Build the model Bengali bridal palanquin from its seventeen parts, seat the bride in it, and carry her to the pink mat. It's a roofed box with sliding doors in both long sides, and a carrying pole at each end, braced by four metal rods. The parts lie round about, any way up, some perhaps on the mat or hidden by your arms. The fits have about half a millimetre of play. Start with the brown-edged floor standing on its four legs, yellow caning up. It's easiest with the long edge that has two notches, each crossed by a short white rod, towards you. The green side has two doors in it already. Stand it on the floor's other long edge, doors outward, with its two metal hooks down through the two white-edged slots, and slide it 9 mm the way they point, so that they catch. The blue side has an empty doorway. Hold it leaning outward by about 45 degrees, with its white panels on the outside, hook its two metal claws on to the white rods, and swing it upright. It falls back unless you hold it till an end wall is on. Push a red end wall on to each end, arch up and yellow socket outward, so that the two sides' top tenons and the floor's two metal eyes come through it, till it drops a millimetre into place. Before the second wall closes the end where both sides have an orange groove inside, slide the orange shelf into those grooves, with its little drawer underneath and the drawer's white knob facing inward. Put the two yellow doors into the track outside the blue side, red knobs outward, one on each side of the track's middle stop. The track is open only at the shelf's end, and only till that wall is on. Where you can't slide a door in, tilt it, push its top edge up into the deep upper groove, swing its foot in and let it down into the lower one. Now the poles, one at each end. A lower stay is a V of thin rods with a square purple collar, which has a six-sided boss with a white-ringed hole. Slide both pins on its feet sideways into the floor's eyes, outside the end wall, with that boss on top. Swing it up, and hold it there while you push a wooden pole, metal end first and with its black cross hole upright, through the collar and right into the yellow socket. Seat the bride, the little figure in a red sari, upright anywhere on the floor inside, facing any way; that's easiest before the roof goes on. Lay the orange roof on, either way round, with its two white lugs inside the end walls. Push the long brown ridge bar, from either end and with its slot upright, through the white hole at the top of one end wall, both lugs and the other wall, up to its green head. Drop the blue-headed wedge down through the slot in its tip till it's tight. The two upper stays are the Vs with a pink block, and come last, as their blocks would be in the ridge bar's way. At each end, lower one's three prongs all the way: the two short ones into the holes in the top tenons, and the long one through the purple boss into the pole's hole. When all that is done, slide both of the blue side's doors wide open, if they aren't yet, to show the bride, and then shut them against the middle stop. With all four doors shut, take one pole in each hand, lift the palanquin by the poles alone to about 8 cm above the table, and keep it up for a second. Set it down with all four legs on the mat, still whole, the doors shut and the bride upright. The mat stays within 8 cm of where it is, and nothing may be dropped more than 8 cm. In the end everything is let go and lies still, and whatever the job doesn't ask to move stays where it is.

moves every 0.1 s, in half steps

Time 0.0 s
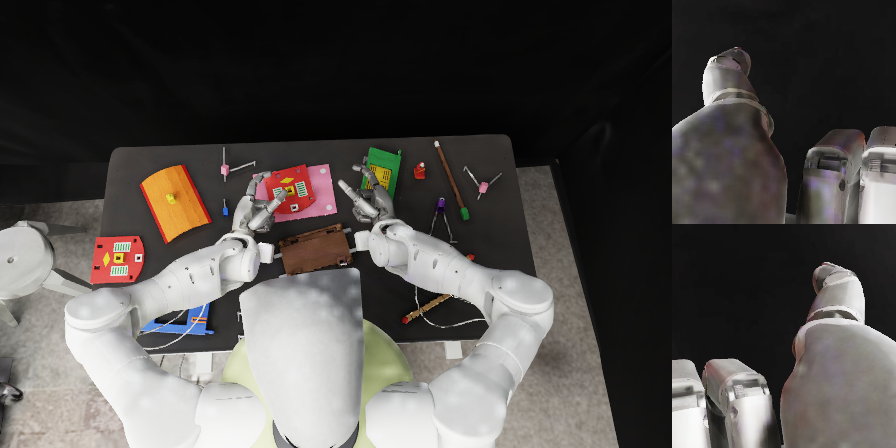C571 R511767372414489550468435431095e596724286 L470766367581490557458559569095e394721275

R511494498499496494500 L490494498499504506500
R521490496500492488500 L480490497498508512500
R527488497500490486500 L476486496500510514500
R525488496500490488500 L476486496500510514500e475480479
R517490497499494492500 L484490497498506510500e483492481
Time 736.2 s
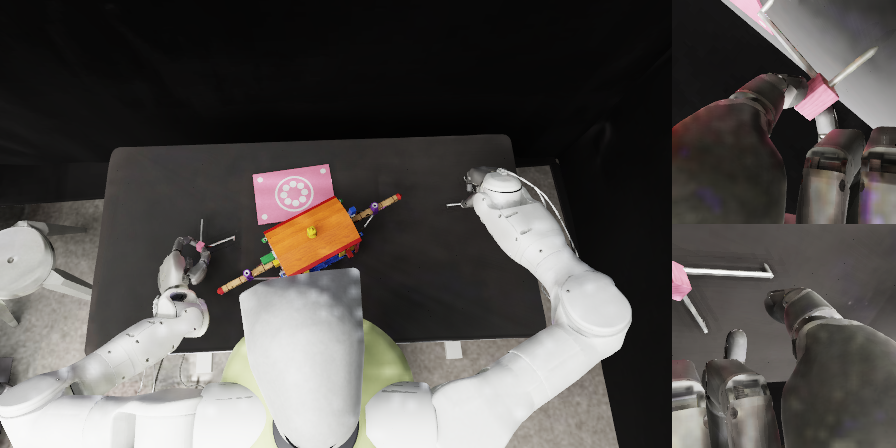C571 R593780369495600495459494409028e612697277 L418790336537561570410504544014e377718238

R521508506499508494500 Le504512487
R519508505501508496500 Le505512485
R511506504
R509504504500504498500
R513504504499504496500
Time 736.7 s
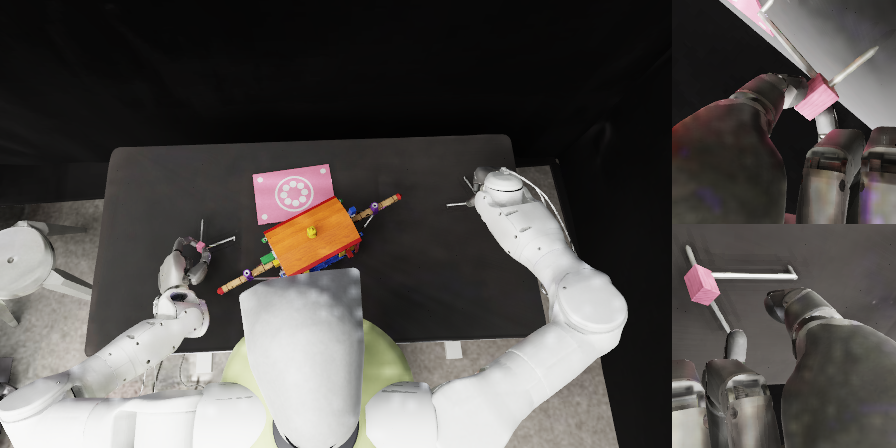C571 R597781370499600495454495412028e611698278 L418790336537562570410504544014e378719236

R513506504499506496500
R512506502501506496500
R510504502 Le505512485
R509504504500502498500 Le505514483
R509504504500504498500
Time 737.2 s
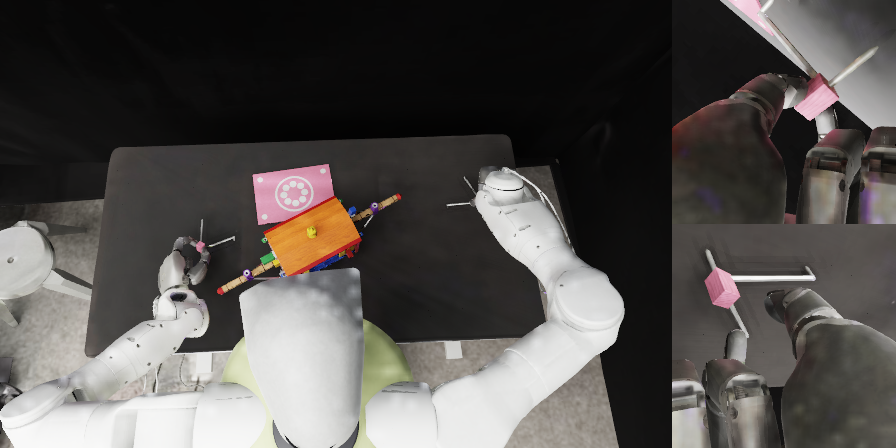C571 R600783371502600495450497413028e611698279 L418790336537562570411504544014e378721234

R508504503500504498500
R508502503e495492507
R506502503500502498500e495490507
R506500503 Le507514485
R506502503500502498500 Le507514483
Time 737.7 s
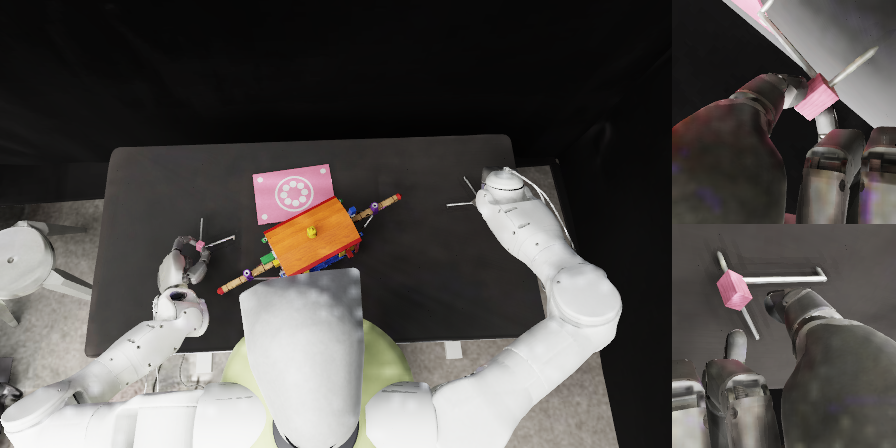C571 R602783371504600495448497415028e610697281 L418790336537561570411503545014e379722233

R506502503 L501502496
R504502503500502498500
R506502501
R506502501500502498500
R506504503 Le509516483
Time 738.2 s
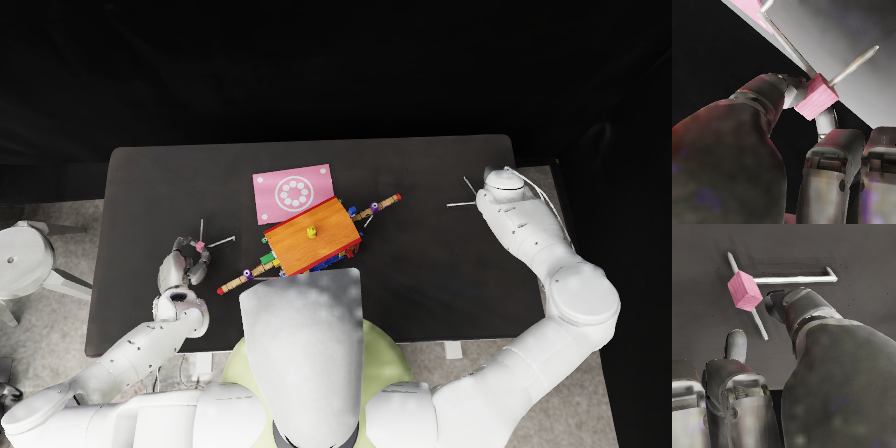C571 R604784371505600495447498416028e609697281 L418790336537561570411503544014e379723232

R506504503500504500500 Le509518481
R504502503 L500504498
R504500503500502498500
hold
hold
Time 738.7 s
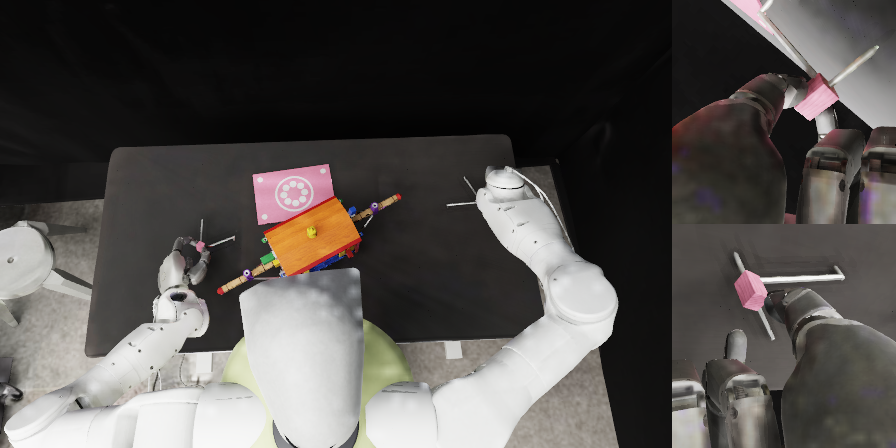C571 R605784372506600495445499417028e609698282 L418790336537561570410504544014e380724230

hold
hold
hold
hold
R498508500 L500502500
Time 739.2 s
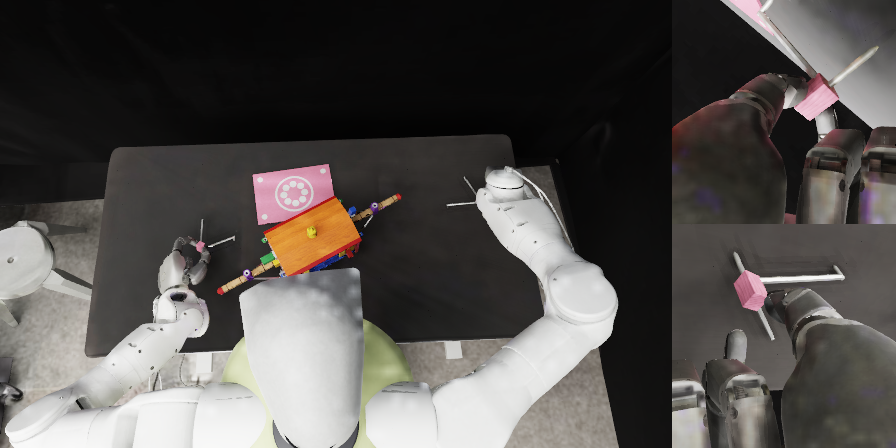C571 R605785372506600495445499417028e609698282 L418790336537561570410504544014e380725230

R498514500 L500506500498500502490
R498514502 L502506500
R498512502 L502504502
R498512500 L500504502498500502490e508514487
R500510500 L500504500e509516485
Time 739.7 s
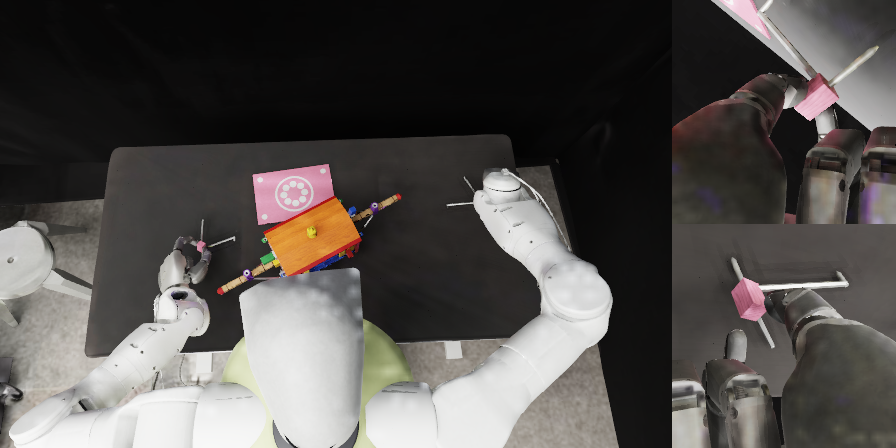C571 R605788372506600495445499417028e608699283 L418791336536563569410503545014e381726229

R500508500 L500506498
R498508500 L500504500
R498508500500498502500 L502504500
R500508500 L502504500498500502490
R500508500
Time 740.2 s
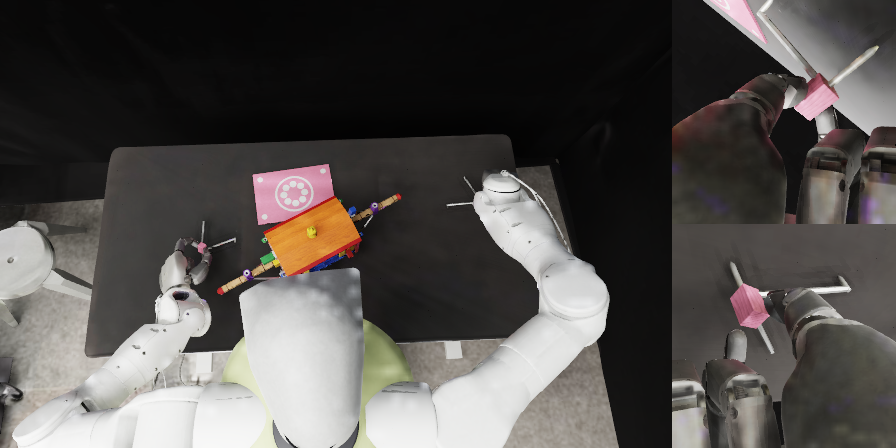C571 R605790372506600495446499416028e607700283 L418793336536564568410503544014e382728228

R498508500 L500502502e510514488
R500506500 Le513518484
R500506500e495494507 L500506498
R500508500e495492507
R500506502 L502502500
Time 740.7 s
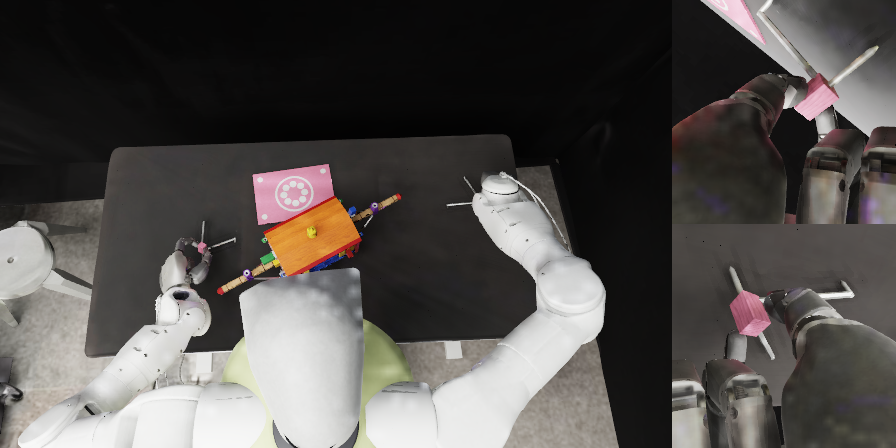C571 R605792372506600495446499416028e606700285 L418793336536564568410503544014e384730226

R500506500 L502502500
R500506500 L500504500
R500506500 Le510512490
R498504500500500500471 L500502500500500500519e508510489
R498502500500500500471 L500502498500500500519
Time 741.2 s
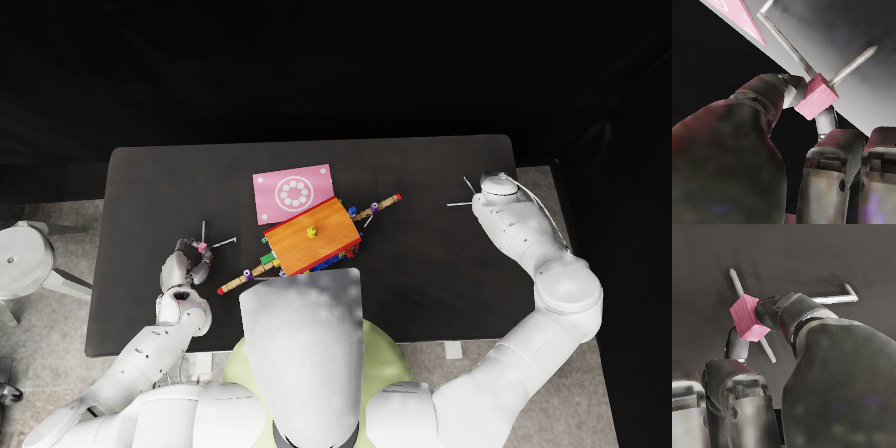C571 R605793372506600495446499416015e606700285 L418794336536564568410503544020e385732225

R500502500500500500488 L500500500500500500514
R500500500500500500488
R500500498500500500488
hold
hold
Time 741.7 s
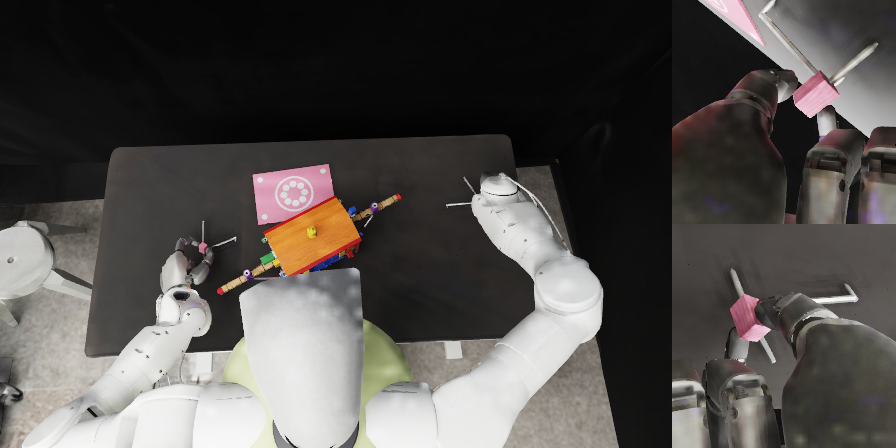C571 R605793372506600495446499416015e606700285 L418794336536564568410503544027e385731225

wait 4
R498476500 L493486484
R498452500 L483472469
R490460500502496502490 L488482478497506504500
R480478498501492504490 L495494493495510505500
R476484496499490504490 L498496498495510505500
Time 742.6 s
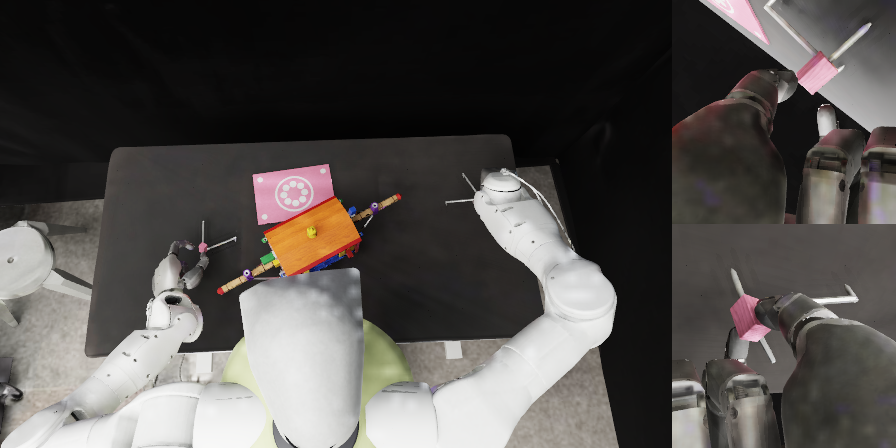C571 R602786371504600495449498414015e609697282 L416790332537566565412502548027e380724224

R476484496499490504490 L498496498495510505500
R476484498501490504490 L498496498495510503500
R478486498501490504490 L498496498497510504500e494488499
R478488496499490504490 L500498498497510506500
R476488496499488504490 L500500500495510505500
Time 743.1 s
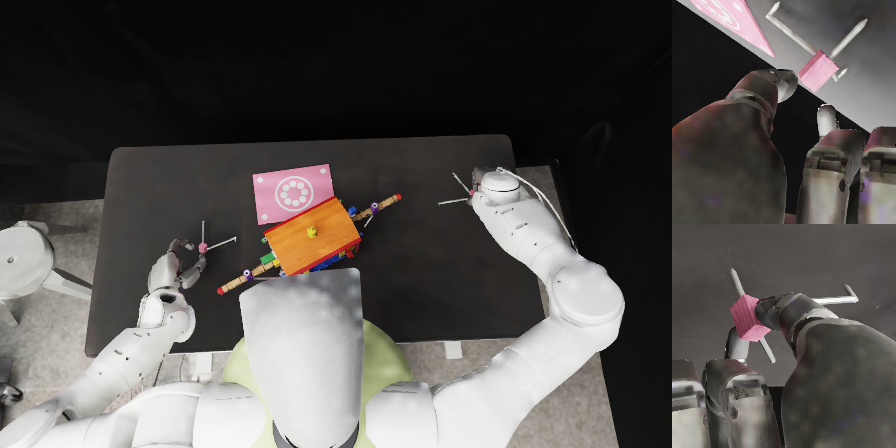C571 R596782371501600496458497410015e610695281 L416789332540570559417501556027e378720225

R474488495501488504490 L500498502495510503500
R474488495501490504490 L500498502497510504500
R474488495501490504490 L502500502497510506500
R474488495499488504490 L502500502495510505500
R484492497500492502490e498488502 L500500500497506504500
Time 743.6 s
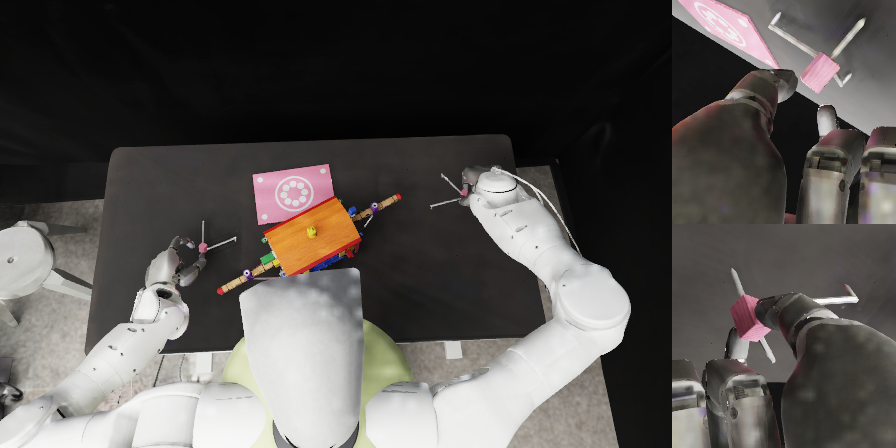C571 R590779369498600496467496406015e611693279 L416789332542574553422500563027e377717226

R484492499500494502490 L500500500497506504500
R476488498501490504490 L500500502497510504500
R472488495501488506490 L500500502495512503500
R474488497501490504490 L502500502495510505500
R474488497499490504490 L502498502497510506500
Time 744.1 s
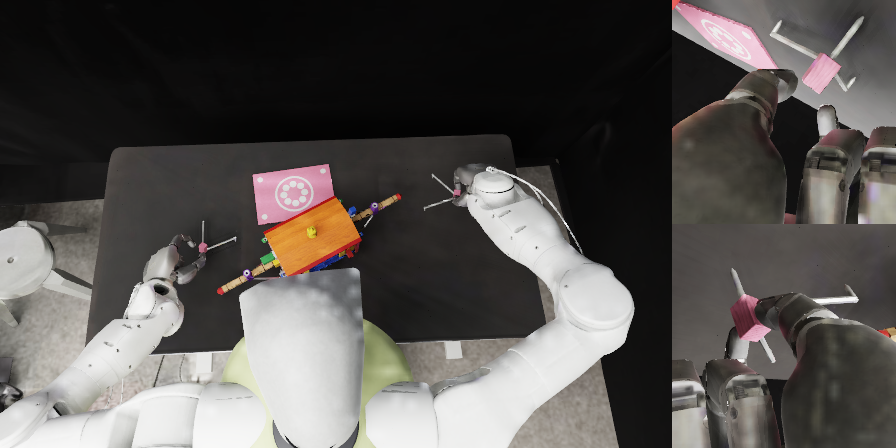C571 R584777368495600496475495403015e611691279 L416789333544577546428499569027e376715228

R474488495499488504490 L500498502497510504500
R484492497502492502490 L500500502498506502500
R484492497501494504490 L500500502497506504500
R476488498499490504490 L500500500495510505500e496488511
R474486497499488504490 L500500502495510505500
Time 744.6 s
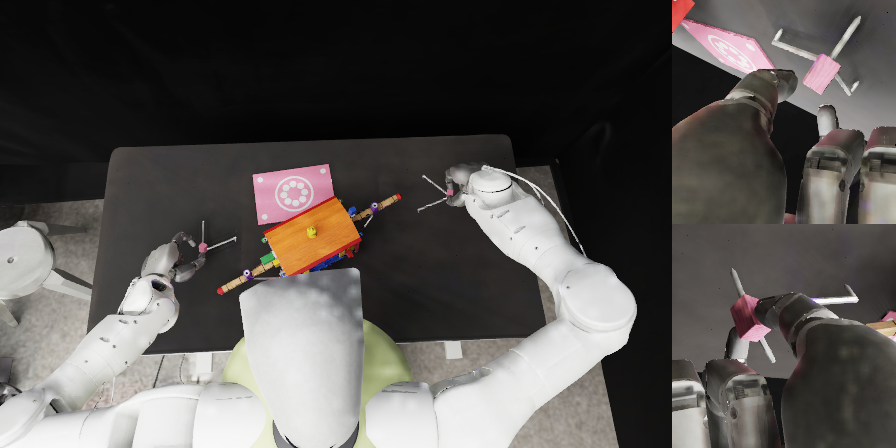C571 R578774367492600496484494401015e611690279 L416789333544580540433499575027e375713229

R472488497501490504490 L500498502497510504500
R474488497501490504490 L502500502497510504500
R474486497501488504490 L502500502495510505500
R482490497499492504490 L502500500497508504500
R482492497499494504490 L500500502497508504500
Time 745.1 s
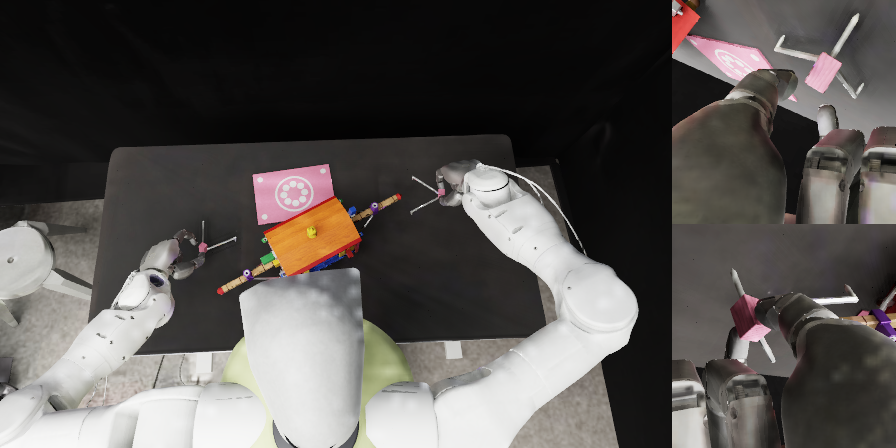C571 R572771366489599495493494400015e611690279 L417789334545583534440499580027e375712231

R476490496501490504490 L500500502495508503500
R474488497501488504490 L500498502497510504500
R474486497501490504490 L500500500497510506500
R472486497501490504490 L502500502495510505500
R474488495499488504490 L502500502495510505500
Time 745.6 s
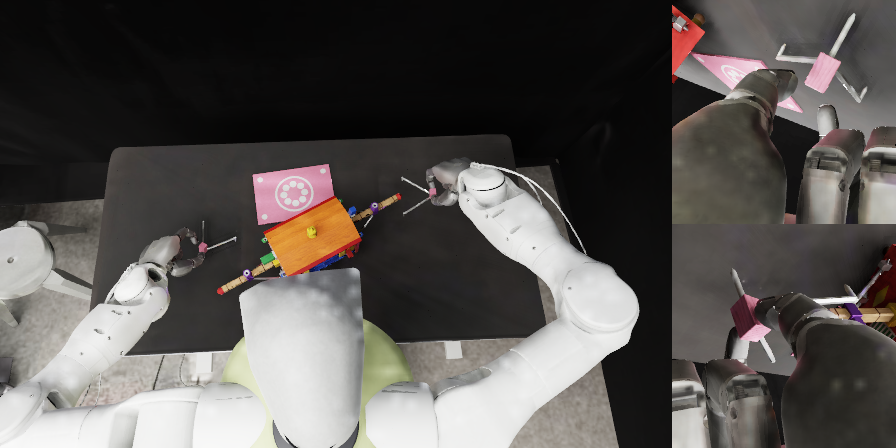C571 R566768365486599495502495400015e611689279 L417788334544586527447500585027e375712232

R482492497500492502490 L500500502498506502500
R482492499500492502490 L500500500498506502500
R476488498501490504490 L502500500497510504500
R474486495501490506490 L500500502497512506500
R474488495501490504490 L500500502495510505500
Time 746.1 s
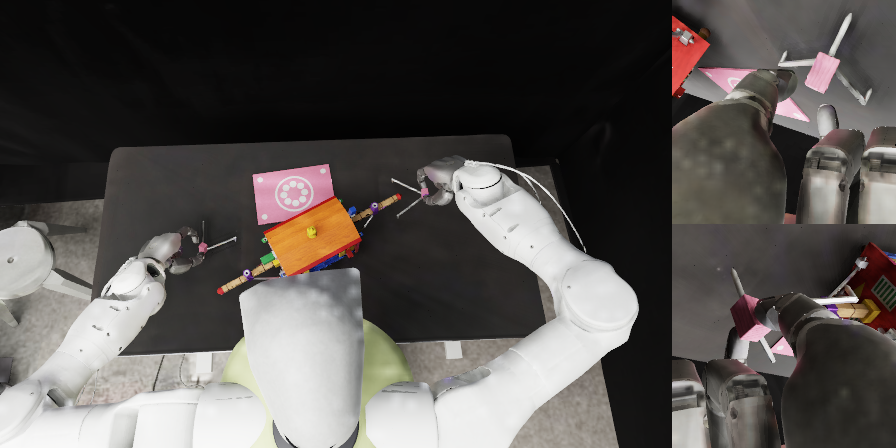C571 R561766364483598493511495401015e610688280 L417788334543588521454501589027e375712233

R474488497501488504490 L502498502495510505500
R472486497501488504490 L502498502495510503500
R482490499500494502490 L500500502498506502500
R482492499499492504490 L500500500497506504500
R476490496499490504490 L502500500497510506500
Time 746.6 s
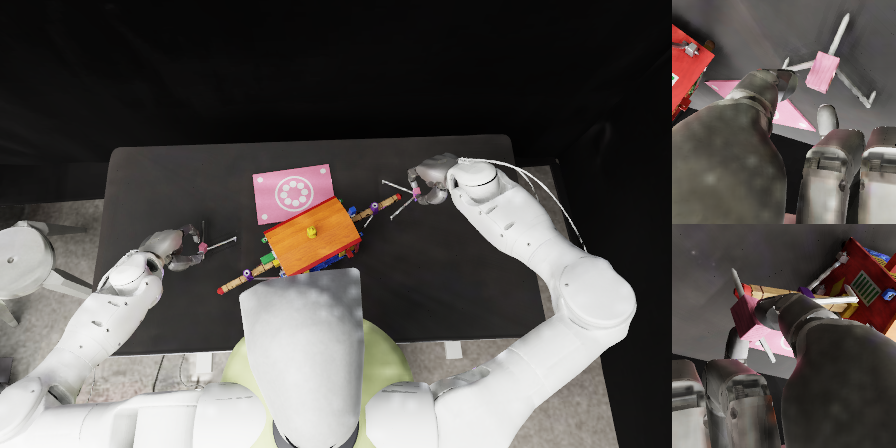C571 R555764364481598492520496402015e609688281 L417788335541590515461503592027e375713234

R474488495501490504490 L502500502497510504500
R474486495501488504490 L502500502495510503500
R472486497501488504490 L500500502495510505500
R472488497501488504490 L500500502497510506500
R484492499499492504490 L502500500498508502500
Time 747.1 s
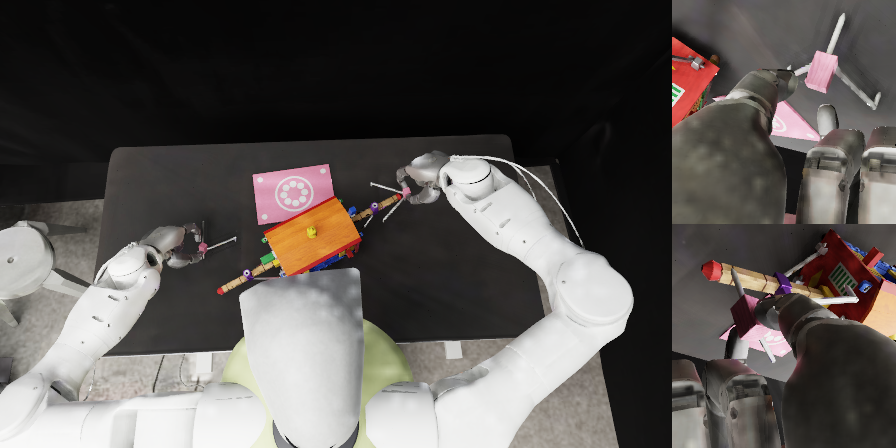C571 R549761363478597490529497404015e608687282 L417788335539592508470504595027e376715236

R484490499499494504490 L502500500498506502500
R476488496501492504490 L500500502497508504500
R472488495501488504490 L500500502495510505500
R472488497501488504490 L502500502495510505500
R472486497501488504490 L502498502497510504500
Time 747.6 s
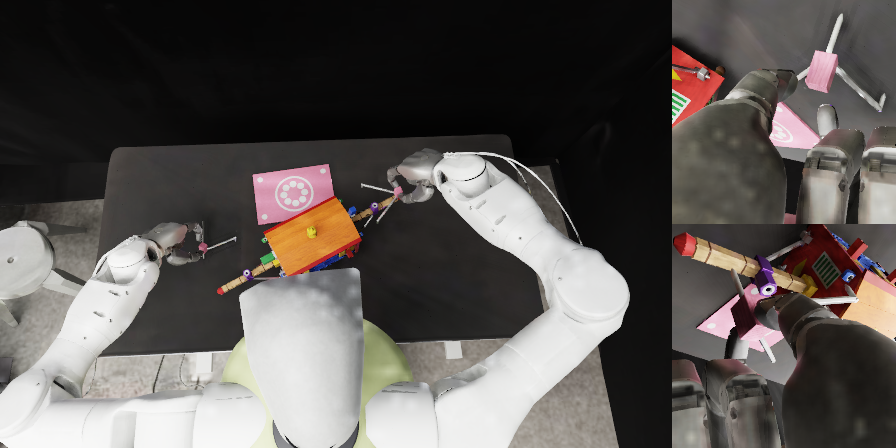C571 R543758362475596488538499407015e607686284 L417788335536593502477507597027e377716237

R472486495501488504490 L502498502497510504500
R482492497500494502490 L500500502497508504500
R484494499500494502490 L500500502495508503500
R478494496499492504490 L502500500495510503500
R476494496501492504490 L502500502497510504500
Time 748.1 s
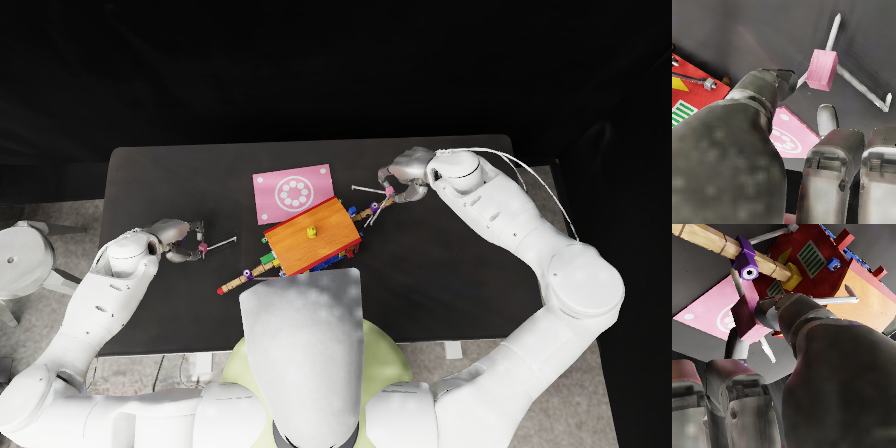C571 R538756361474596487544500410015e605686286 L418788336533594496486509599027e377718240

R480494497501492504490 L500500502497508506500
R482494497499492504490 L502500502495508503500
R482496497500494502490 L502500500495508503500
R482496497502494502490 L500500500497508504500
R490496498 L500500500
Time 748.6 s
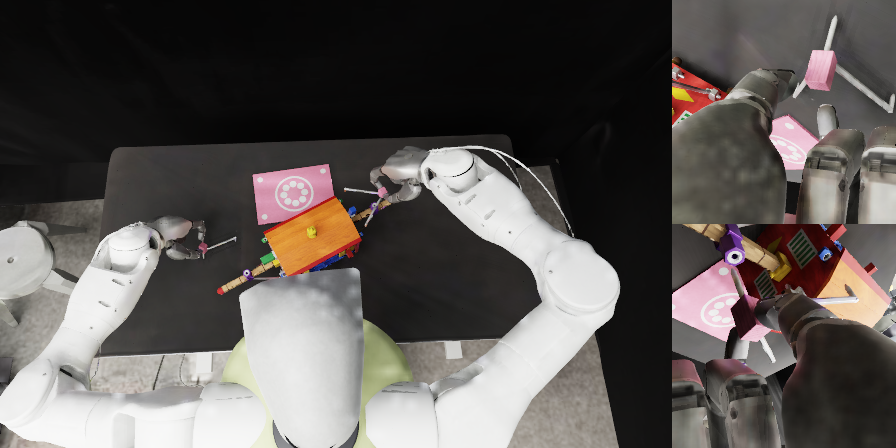C571 R533755360472595486549501413015e604686287 L418788336530595491492512599027e378719242

R494502499 L502500502498506502500
R492506497 L502500502497508504500
R492508497 L500498502497508506500
R494506497 L500500500495508503500
R494506497 L502500500495508503500
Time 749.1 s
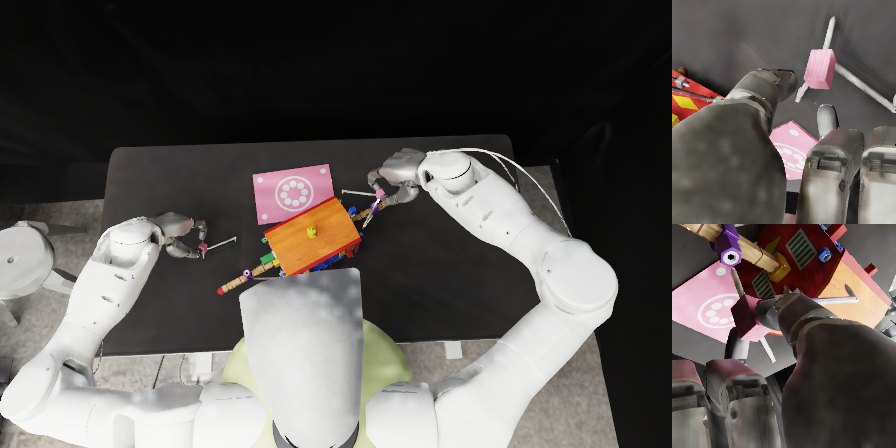C571 R532757359472595486550502413015e603687288 L418788336526596486499515599027e379720245

R494506499 L502500502497508504500
R494506499 L500500502498508502500
R494504499 L500500500498506502500
R496502499 L502498502495516507500
L501498504490528512500
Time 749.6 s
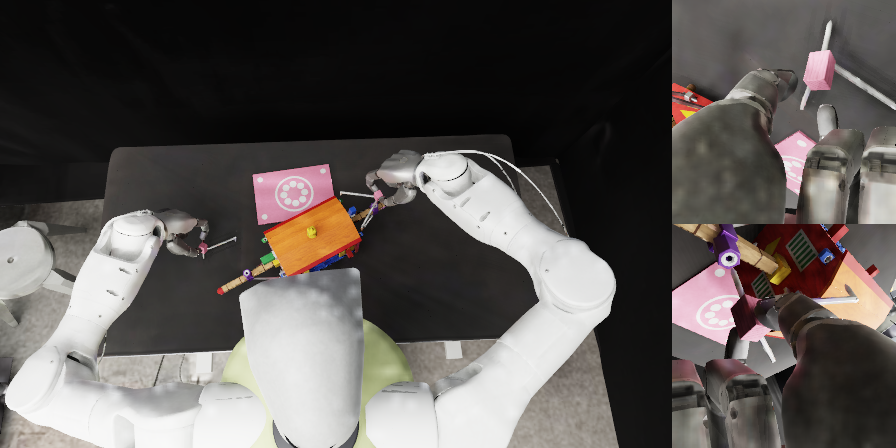C571 R531758359472595486550502413015e603687288 L418788337519596479510519598028e380720249

L503496509487530514500
L505498509487530514500
L505498507488530512500e509478554
L505496507488530512500e509470554
L500492510490530512500
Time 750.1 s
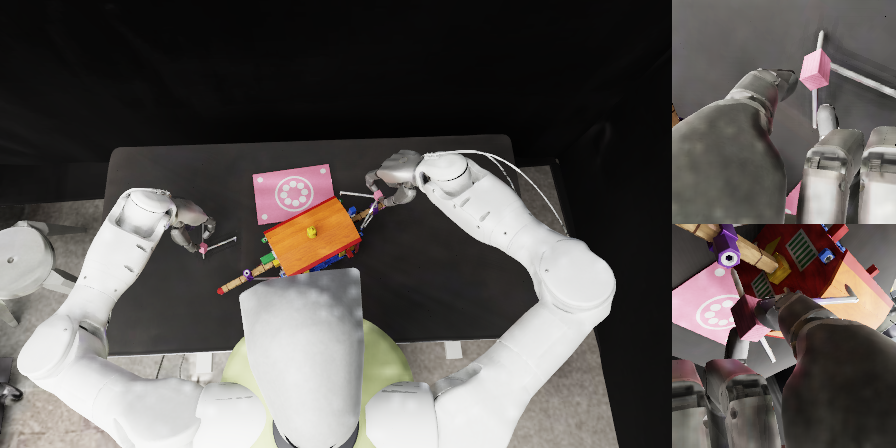C571 R531758359472595486550502413015e603687288 L419788338499594465534533588028e383717262

L505496509490532512500
L501496506494518509500
L495494505499506504500e501476514
hold
hold
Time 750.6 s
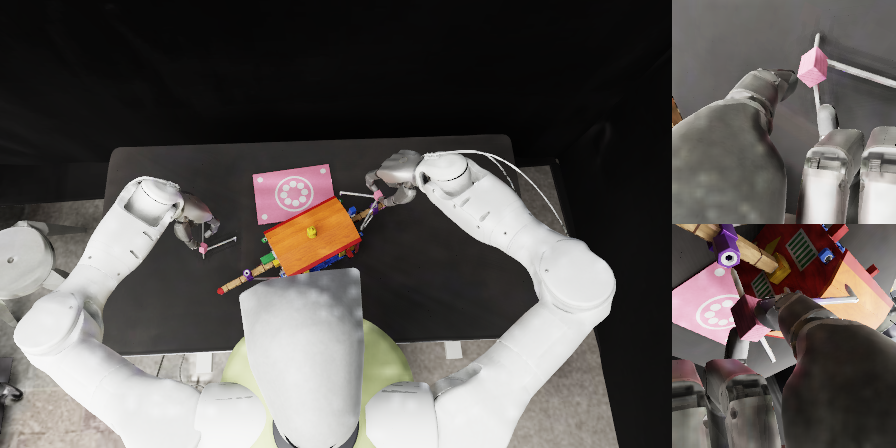C571 R531758359472595486550502413015e603687288 L419787339491592462542538583028e385709270

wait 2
R500502498 L498502498
R500502498500498502490 L498506498
R500504500 L500508498
R500504500 L500508498e499484506
R500504498502500502490 L499506496e499480506
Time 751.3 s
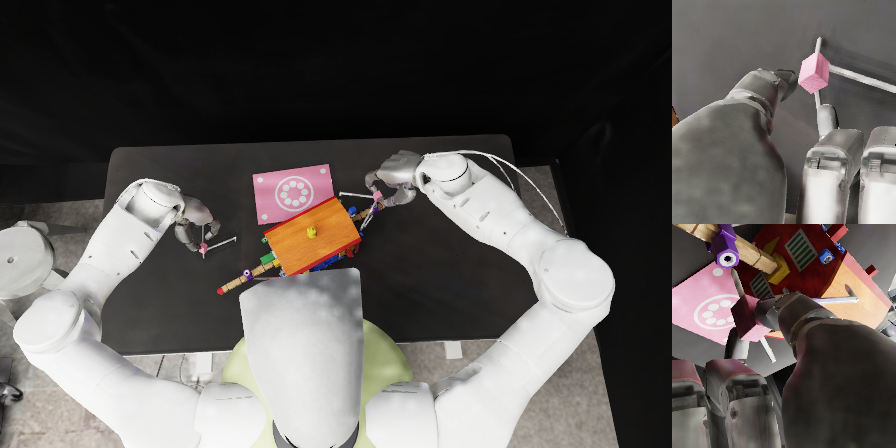C571 R531758359471595486550502414015e603688288 L419789338491592462542538583028e385708270

R500504498 L498502500502498502500
R500504498 L498506498
R500504500 L498508498
R500504500502500502490 L498508498
L500504498e501486506
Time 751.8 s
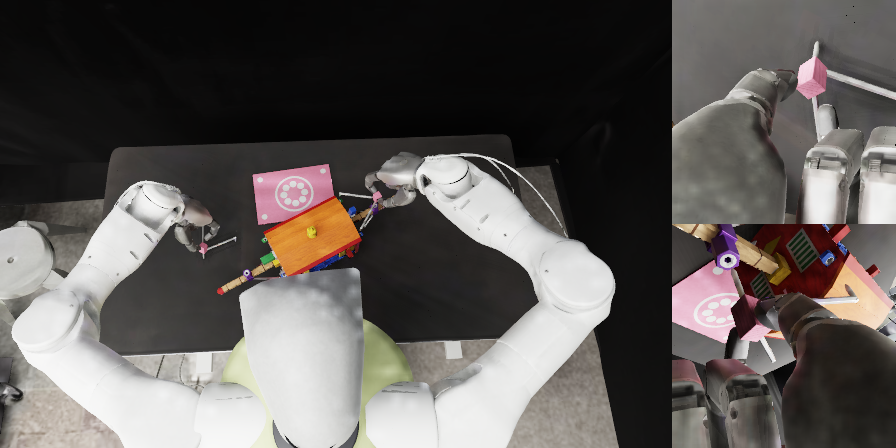C571 R531759359470594487550504414015e603688288 L418790337491592462541538583028e384707270

R500504498 L500504498e501484506
R500506498 L500504500
R500506500 L500506498
R500506500 L498508498
R500506500 L499508496
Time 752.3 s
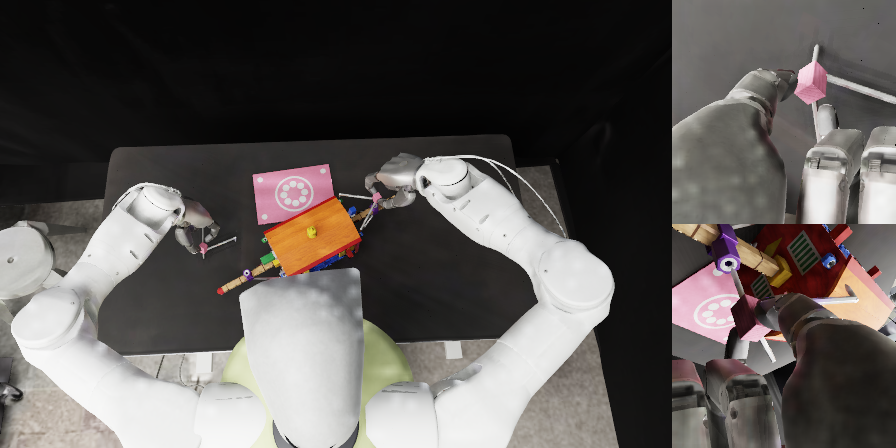C571 R531760359469594487550504413015e603689288 L418791337491592462541538583028e384705271

R500504500 L501506496
R500504498 L500506498e501488506
R500506498 L498508498e501486506
R500506500 L498504500
R502506500 L500506498
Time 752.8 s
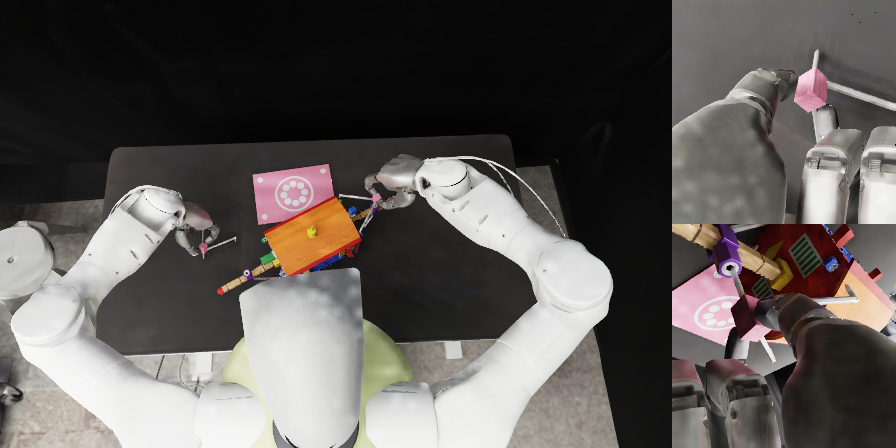C571 R531762359469594487550504413015e603689288 L418793336491592462541538583028e385704271

R500506500 L500506498
R500504500 L500506498
R500506500 L500502498
R500508498
R500508498 Le501486506
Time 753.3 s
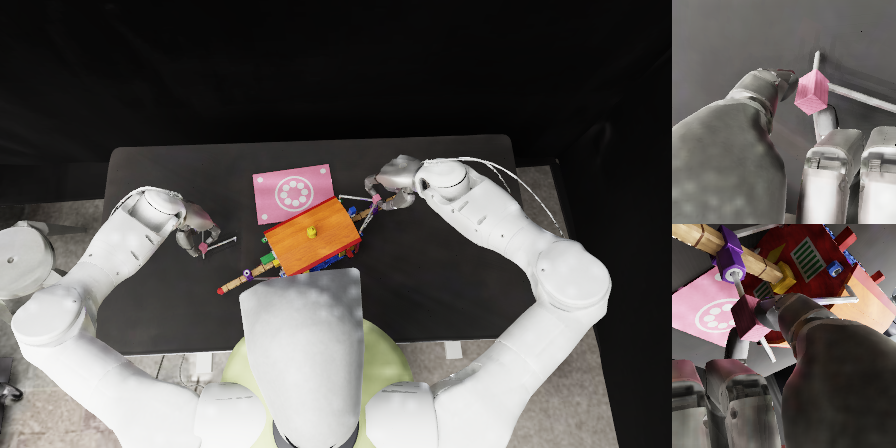C571 R531763359469594487550504413015e603690289 L418794336491592462541538583028e385704271

R500508500 Le503486509
R500508500 L499498504
R500508498
R500508498
R500506500
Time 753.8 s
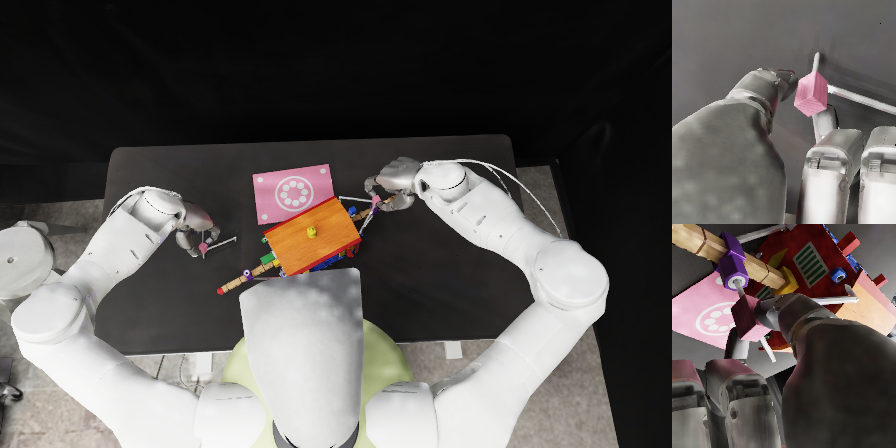C571 R531765359469594487550504413015e603690289 L418794336491592462540538583028e385703272

hold
hold
hold
hold
R498504498 L500500500500500500471
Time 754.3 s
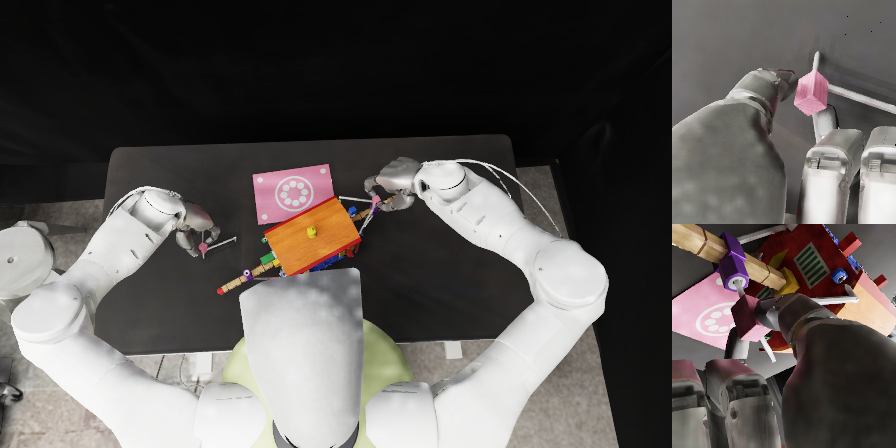C571 R531765359469594487550504414015e603690289 L418794336491592462541538583028e385702272

R498504500500498502490 L500500500500500500471
R498504500 L500500500500500500489
R498504500 L500500500500500500489
R498504500500498502490 L500500500500500500489
R498504500
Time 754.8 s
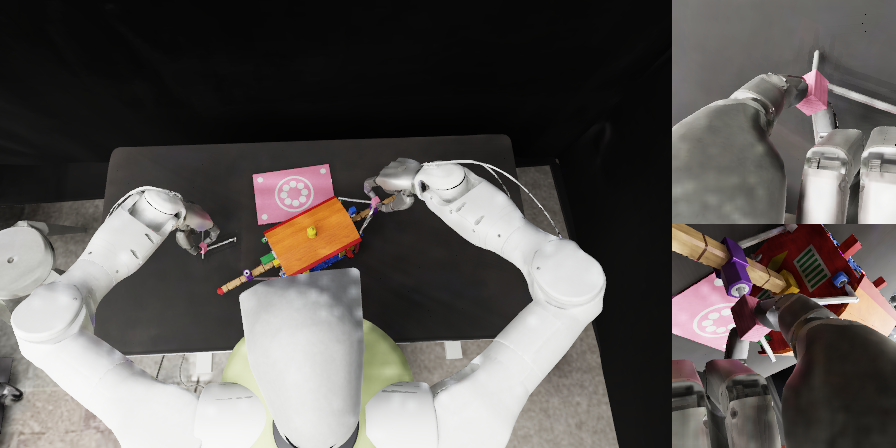C571 R530766359468594486551505414015e602691289 L418794336491592462541538583013e385702272

hold
Le501490504
Le501490504
hold
hold
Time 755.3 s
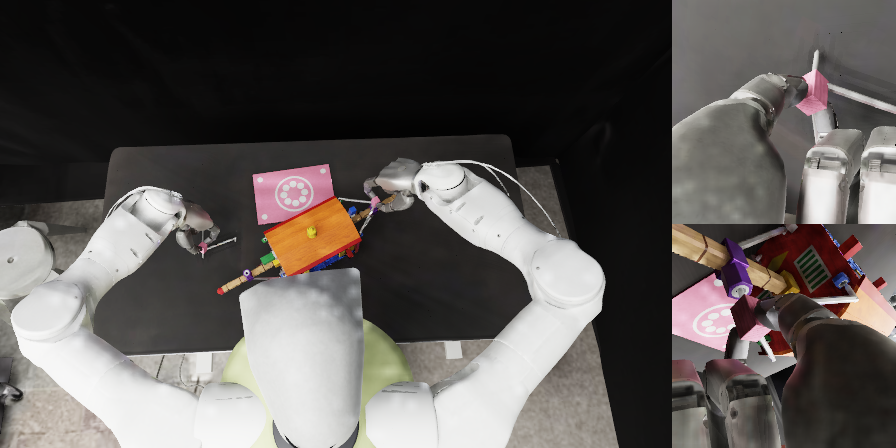C571 R530767359468594486551505414015e602691290 L418794336491592463541538583013e385702273

hold
hold
hold
hold
hold
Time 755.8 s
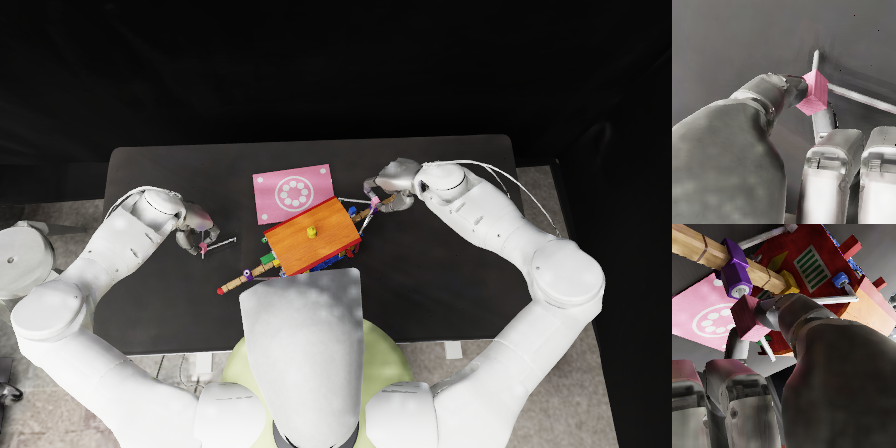C571 R530767359468594486551505414015e602691290 L418794336491592462541538583013e385701273

R498504500
R498506500
R500506500
R500506500
R500508500
R500508500
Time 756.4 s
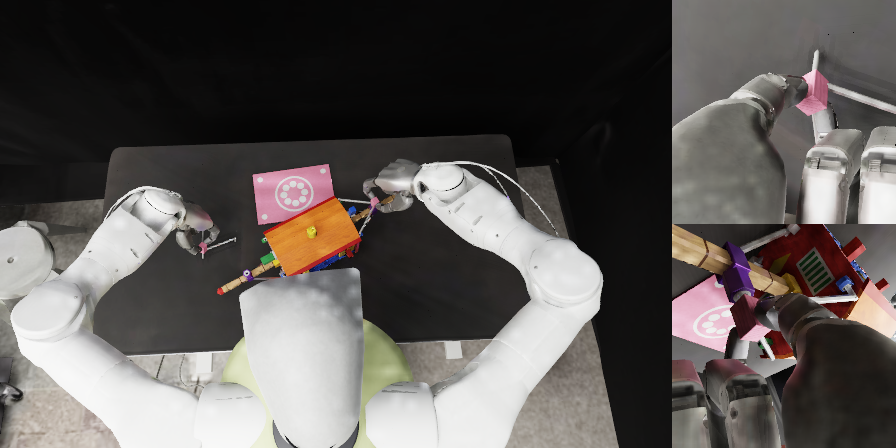C571 R530768359468594486551505414015e602692290 L418794336491592462541538583013e385701273

R500508498
R500508498
R500508498
R500508498
R500506500
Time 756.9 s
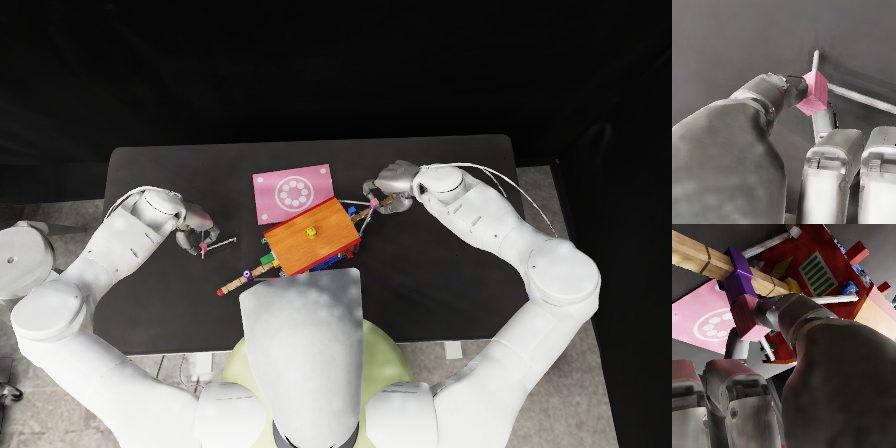C571 R530770359468594486551505414015e601693290 L418794336491592462541538583013e385701273

hold
hold
R500500500
hold
hold
hold
R502502500
R502504498
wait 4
R502502500500500500516 L500496500
R502502500500500500516 L500492500
R502502500500500500513 L498490500
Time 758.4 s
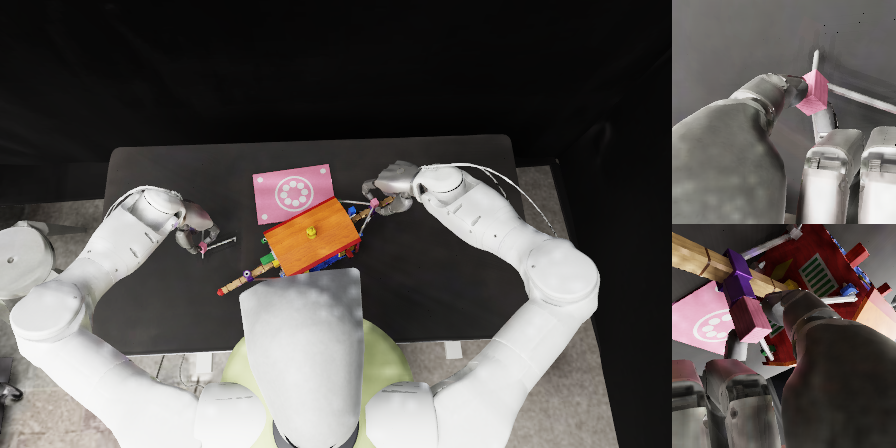C571 R530770359468594486551505414025e601693290 L418793336491592463541538583013e385701273

L498492500
R502500500 L500492498
L500492498
R500498500 L500492500
L500492500e501484504
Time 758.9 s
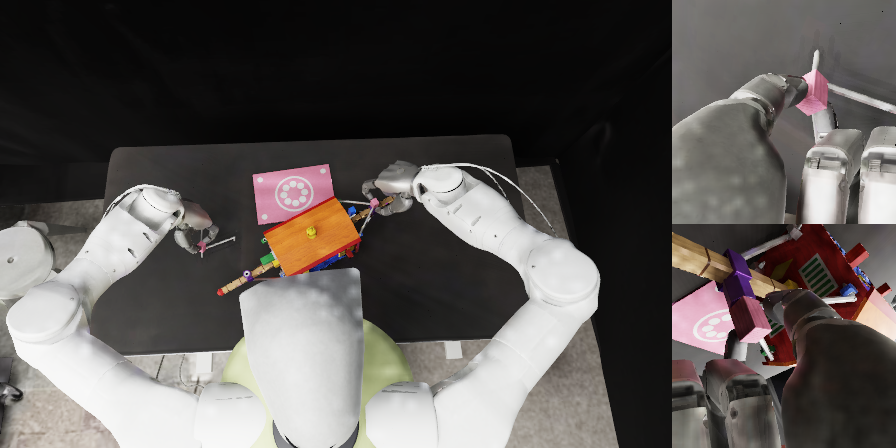C571 R530770359468594486552505414025e601693290 L418791336491592462540538583013e384700272

L500490500e501482504
L502490502
L500494500
L500494500
L500492498
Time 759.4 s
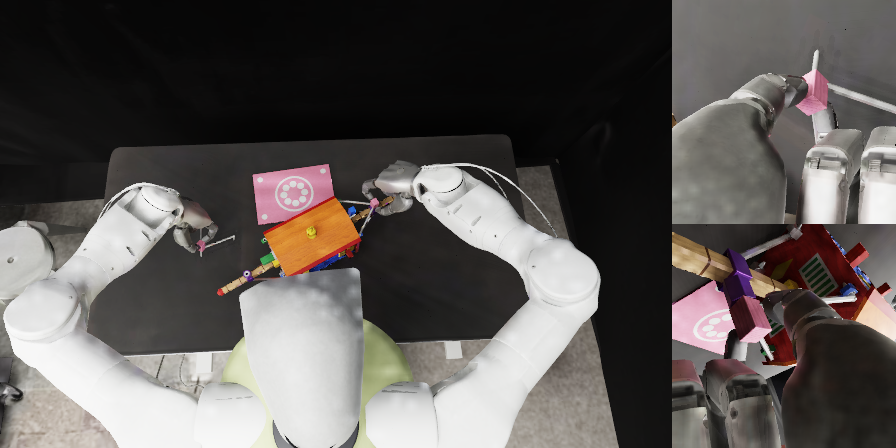C571 R530770359468594486551505414025e601693290 L418789336491592463540538583013e384698273

L500492498
L500492500
L500492500
L500494500e501486504
Le503488505
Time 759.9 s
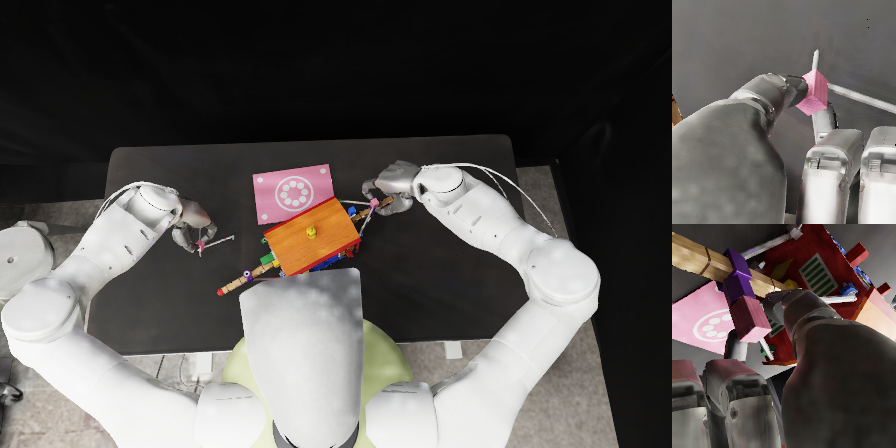C571 R530770359468594486551505414025e601693290 L418788336491592462540538583013e384696272

hold
hold
hold
R509472504 L515462495505508495490
R519444507 L530424489510518492490
R515454505499502504500 L524438492509514494490
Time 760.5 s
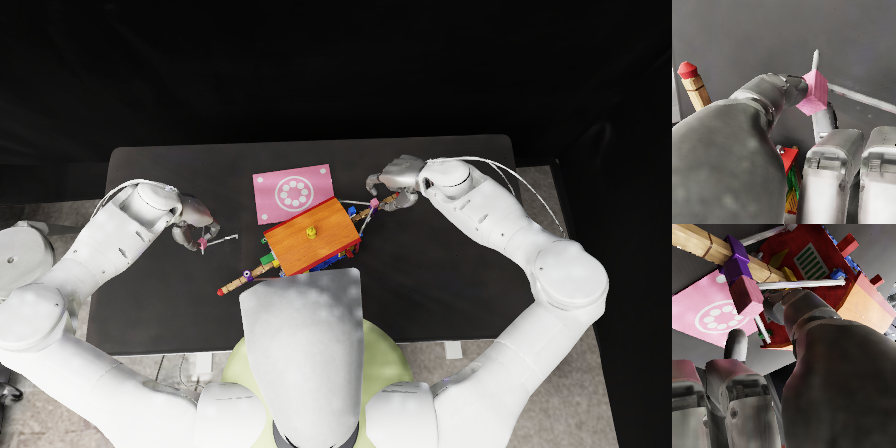C571 R532763359467593486551505414025e603690289 L422778335491594467548533581013e382693269

R507478497497504506500 L515466495507508497490
R503488492495504507500 L511476494505506497490
R503486492495504507500 L511474494505506497490
R503486492497504508500 L513476494505508497490e497480493
R503486492497504508500 L513476494503508496490e499478496
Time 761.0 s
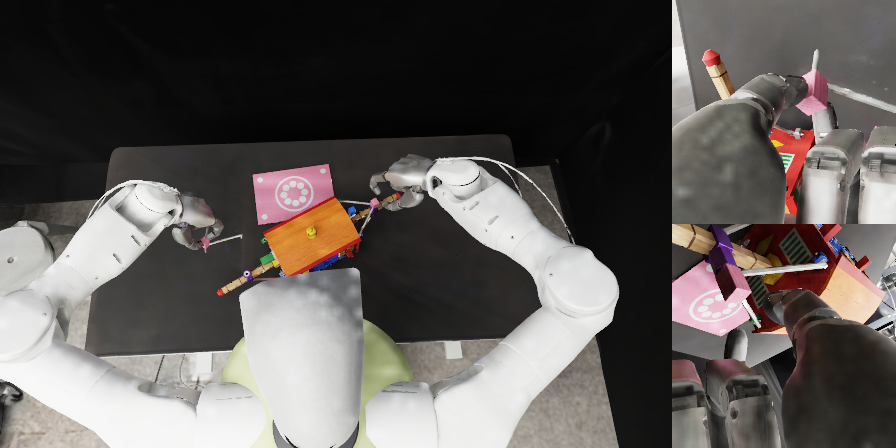C571 R534760358462591484548505412025e605690286 L425772333492596472554528579013e380690266

R503486494497502508500 L513476494505508497490
R503488492495504507500 L514478492505508497490
R504490491494506509500 L514478490505508497490
R502490490494504511500 L516478489505508495490
R502490490494504511500 L514480488505508495490
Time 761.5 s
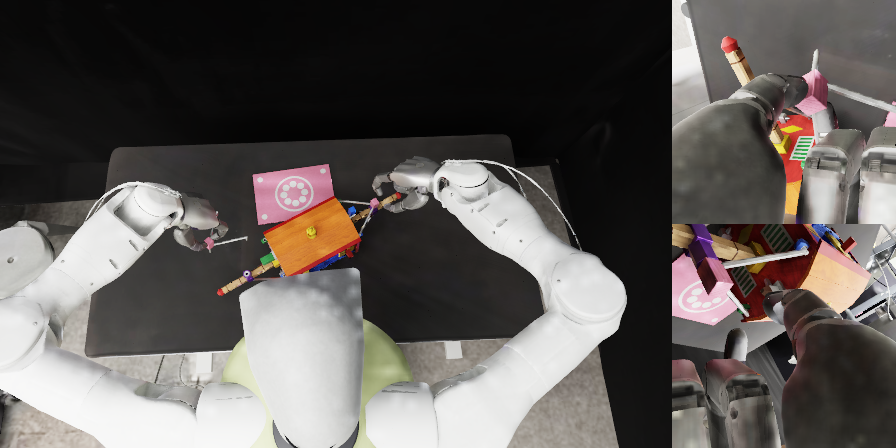C571 R534756355453586481544504410025e608690283 L430766331494597477561522576013e379688263

R502490488494506509500 L514480490505508497490e497484491
R502490488494506509500 L516480491505508497490e499482494
R501494494497504506500 L511484494503506496490
R501494494497502506500 L510488492503506496490
R502492490496504509500 L515484486505508497490
